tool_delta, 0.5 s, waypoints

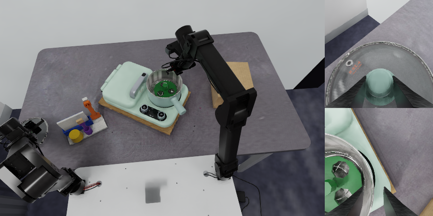R 65 656 567, -21 93 30, 82 0 57, 25. L -615 786 336, -57 66 49, 65 0 76, 33. Camera 865, -1 87 50, 100 1 0

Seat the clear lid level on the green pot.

R500500500500500500502 L502502499499501501482
